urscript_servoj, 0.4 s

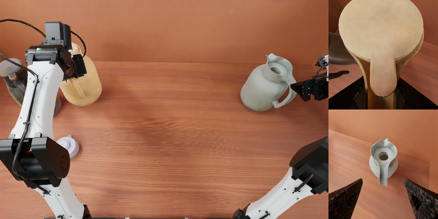R joints -41 124 133 -73 -41 -53, 440 -486 271, 68 28 -68, 38 -93 0, 93. L joints 4 114 117 -62 -11 -13, 486 321 252, 51 23 -83, 37 -93 -4, 29. Camera 0 7 840, 50 -2 -87, 0 -100 2
servoj([-0.7081, 2.1660, 2.3234, -1.2792, -0.7192, -0.9279]) # right
rq_move(3) # right
servoj([0.0706, 1.9810, 2.0460, -1.0827, -0.1964, -0.2298]) # left
rq_move(177) # left

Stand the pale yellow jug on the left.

rq_move(0) # right
servoj([0.0735, 1.9787, 1.8912, -0.9633, -0.1410, -0.2215]) # left
rq_move(241) # left
